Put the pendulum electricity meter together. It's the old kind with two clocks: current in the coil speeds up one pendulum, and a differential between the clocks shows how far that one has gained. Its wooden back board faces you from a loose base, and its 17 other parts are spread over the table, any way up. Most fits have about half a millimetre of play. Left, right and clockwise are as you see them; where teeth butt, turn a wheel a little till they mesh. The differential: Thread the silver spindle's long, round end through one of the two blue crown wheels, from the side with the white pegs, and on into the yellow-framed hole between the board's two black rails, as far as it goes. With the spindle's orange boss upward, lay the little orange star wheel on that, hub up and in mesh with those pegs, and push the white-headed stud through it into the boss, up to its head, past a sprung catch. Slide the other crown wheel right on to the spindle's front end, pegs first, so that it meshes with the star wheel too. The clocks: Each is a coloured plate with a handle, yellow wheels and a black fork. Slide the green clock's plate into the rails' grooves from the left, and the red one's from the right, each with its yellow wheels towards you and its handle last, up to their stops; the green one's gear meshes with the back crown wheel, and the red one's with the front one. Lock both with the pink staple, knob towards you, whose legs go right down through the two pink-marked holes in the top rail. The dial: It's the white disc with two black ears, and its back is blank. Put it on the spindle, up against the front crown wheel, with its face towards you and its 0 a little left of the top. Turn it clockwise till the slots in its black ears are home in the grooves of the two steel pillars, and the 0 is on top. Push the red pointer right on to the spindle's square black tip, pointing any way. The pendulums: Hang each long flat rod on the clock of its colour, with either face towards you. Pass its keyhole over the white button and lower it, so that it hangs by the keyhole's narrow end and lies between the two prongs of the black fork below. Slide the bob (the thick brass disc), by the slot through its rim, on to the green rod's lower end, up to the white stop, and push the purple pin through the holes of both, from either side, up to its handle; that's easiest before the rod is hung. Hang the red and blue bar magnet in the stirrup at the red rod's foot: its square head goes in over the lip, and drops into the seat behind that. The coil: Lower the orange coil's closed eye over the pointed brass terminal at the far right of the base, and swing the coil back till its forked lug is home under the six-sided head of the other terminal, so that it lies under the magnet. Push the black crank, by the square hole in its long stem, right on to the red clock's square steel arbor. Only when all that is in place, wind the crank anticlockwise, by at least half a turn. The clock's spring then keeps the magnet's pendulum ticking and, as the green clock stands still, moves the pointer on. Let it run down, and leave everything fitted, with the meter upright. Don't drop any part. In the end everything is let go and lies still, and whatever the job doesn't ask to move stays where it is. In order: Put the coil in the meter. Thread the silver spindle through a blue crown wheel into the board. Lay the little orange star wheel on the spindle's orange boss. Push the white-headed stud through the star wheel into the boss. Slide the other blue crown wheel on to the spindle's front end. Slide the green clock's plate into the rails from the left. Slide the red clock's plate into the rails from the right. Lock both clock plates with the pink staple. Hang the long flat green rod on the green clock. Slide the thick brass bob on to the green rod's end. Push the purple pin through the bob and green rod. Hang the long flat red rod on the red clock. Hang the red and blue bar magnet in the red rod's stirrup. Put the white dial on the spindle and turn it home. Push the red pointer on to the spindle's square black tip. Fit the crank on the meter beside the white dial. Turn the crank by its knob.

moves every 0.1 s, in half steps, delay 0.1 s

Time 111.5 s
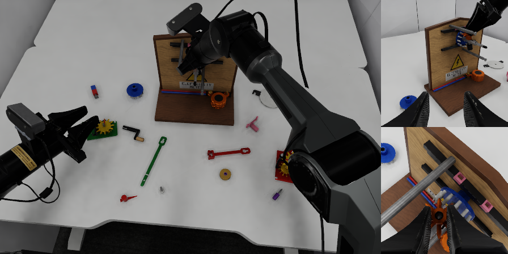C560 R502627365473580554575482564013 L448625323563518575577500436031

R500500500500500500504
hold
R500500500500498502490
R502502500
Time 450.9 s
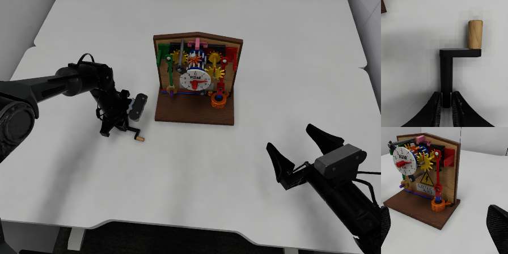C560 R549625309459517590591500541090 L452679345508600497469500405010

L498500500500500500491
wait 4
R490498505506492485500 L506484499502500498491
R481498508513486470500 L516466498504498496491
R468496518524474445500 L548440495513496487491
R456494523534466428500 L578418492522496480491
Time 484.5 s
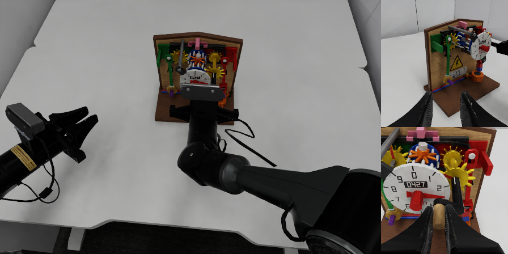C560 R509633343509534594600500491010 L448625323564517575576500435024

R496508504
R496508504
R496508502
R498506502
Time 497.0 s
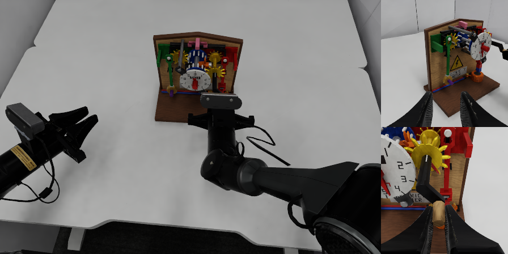C560 R518640343507535594600498493010 L448625323564517575576500435024

R498496502
hold
hold
hold
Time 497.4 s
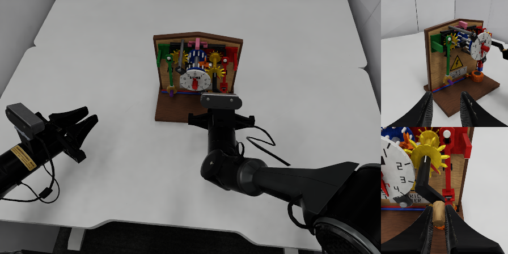C560 R518640343508534594600498493010 L448625323564517575576500435024

hold
hold
hold
hold
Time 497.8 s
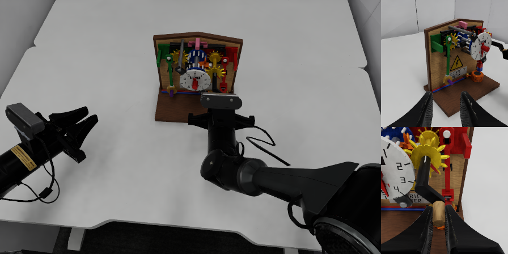C560 R518639343508534594600499492010 L448625323564517575576500435024

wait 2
R500500502
R502502500
R502502500500500500523
R502500500500500500523
R500502500500498500517
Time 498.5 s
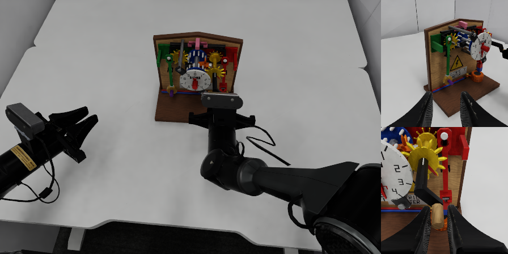C560 R520638343510533594599499490022 L448625323564517575576500435024

R483514494496492500500
R481514494496492500500
R483512496496492500500
R483512496496492498500
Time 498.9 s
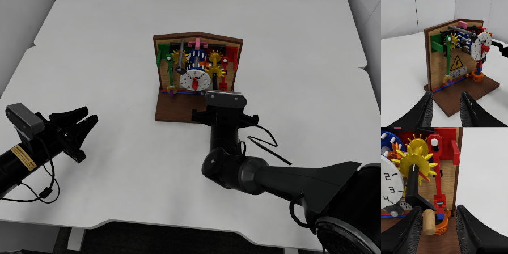C560 R521638344511532594599500488031 L448625323564517575576500435024

R485512496496494498500
R489510495496496498500
R491510495
R494508497
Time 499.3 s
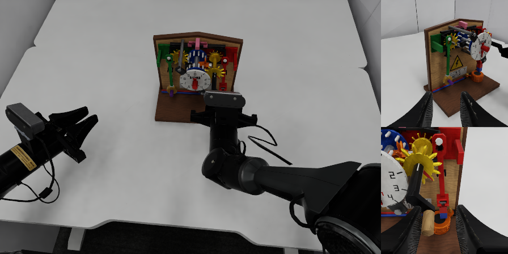C560 R520638344509532594600500490031 L448625323564517575576500435024

R496508496
R498508496
R498506498
R498506498
R500504498
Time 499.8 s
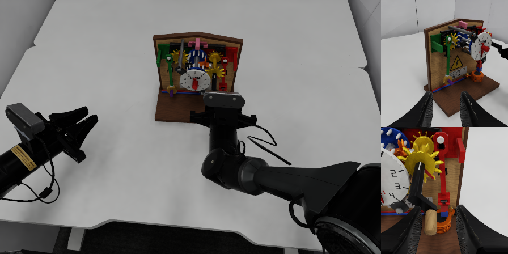C560 R520639344509533594600500491031 L448625323564517575576500435024

hold
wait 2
R497504486
R491506475498498500500
R492504461
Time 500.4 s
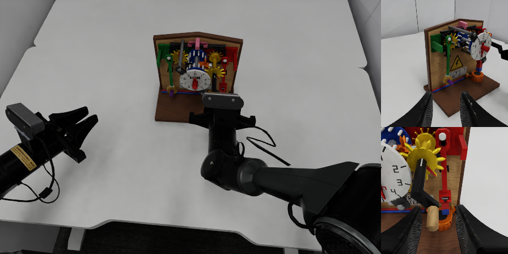C560 R519640342508534594600500491031 L448625323564517575576500435024

R497498454
R515478450508500503500
R527462449513500507500
R565432473523496512500
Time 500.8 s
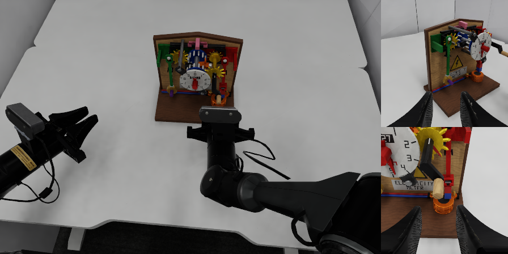C560 R518641334507535593600498494031 L448625323564517575576500435024

R590406498534492516500
R605398505538486516500
R606402499538484514500
R591418482531478509500
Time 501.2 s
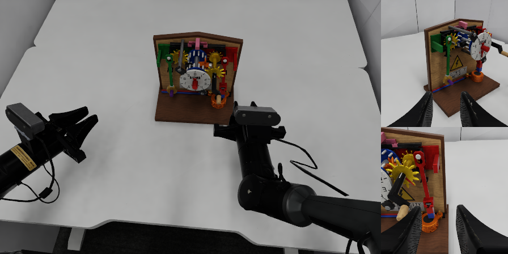C560 R533629332500522598600506498031 L448625323564517575576500435024

R575432470527476505500
R556450460520474500500
R543464455518472496500
R529480451511472493500
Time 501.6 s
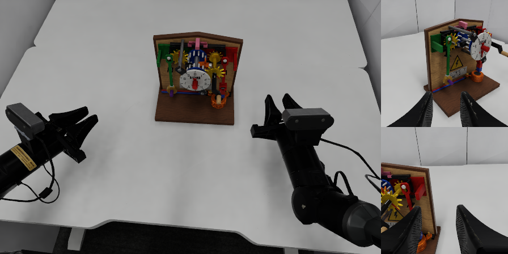C560 R546619328489508599599508511031 L448625323564517575576500435024

R518490448507470489500
R506502443503468490500
R499512440499468488500
R491524437491468491500
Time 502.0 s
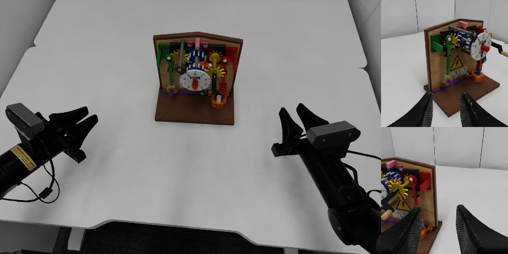C560 R551619320474508596597502526031 L448625323564517575576500435024

R489532437487470491500
R488530447487478495500
R490524459490484497500
R493508477496490500500
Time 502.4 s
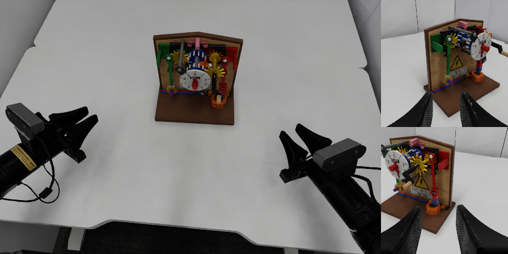C560 R550624311461517591592500539031 L448625323564517575576500435024

R497498488
R497492494
R498492496
R500492498
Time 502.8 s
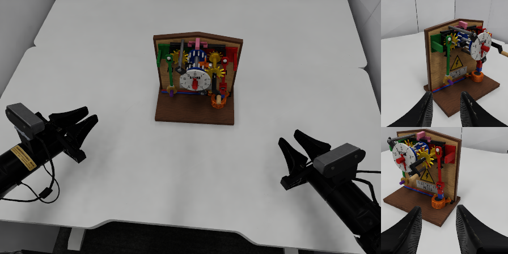C560 R549626309459519589591500542031 L448625323564517575576500435024

R500494498
R500496498
hold
hold
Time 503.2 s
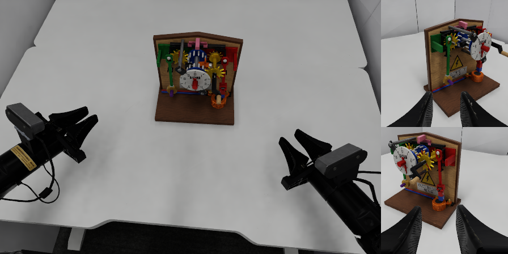C560 R549625309458517589591500542031 L448625323564517575576500435024

hold
hold
hold
hold
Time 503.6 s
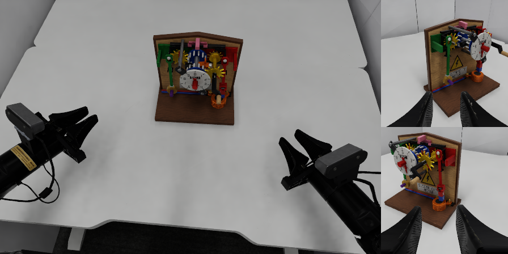C560 R549625309458517589591500542031 L448625323564517575576500435024

hold
hold
hold
hold
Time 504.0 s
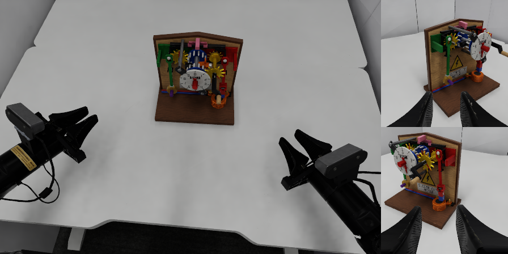C560 R549625309458517589591500542031 L448625323564517575576500435024

hold
hold
hold
hold
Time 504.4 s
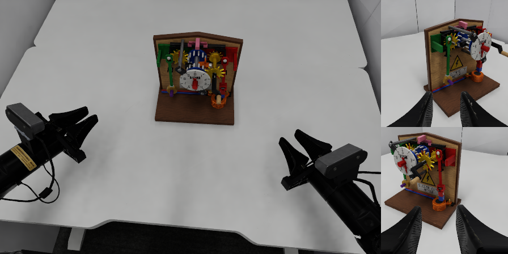C560 R549625309458517589591500542031 L448625323564517575576500435024

done
